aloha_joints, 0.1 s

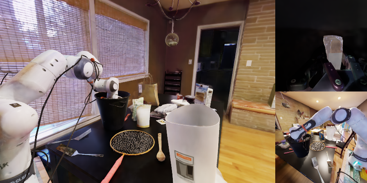R joints 21 50 7 -76 -7 106 17, 584 278 66, -29 -17 -94, -25 96 -10, 38. Camera 8 -600 539, 70 68 -22, 70 -71 1
[0.367, 0.864, 0.117, -1.335, -0.129, 1.855, 0.298, 0.42]

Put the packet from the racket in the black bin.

[0.370, 0.928, 0.120, -1.267, -0.125, 1.858, 0.294, 0.65]
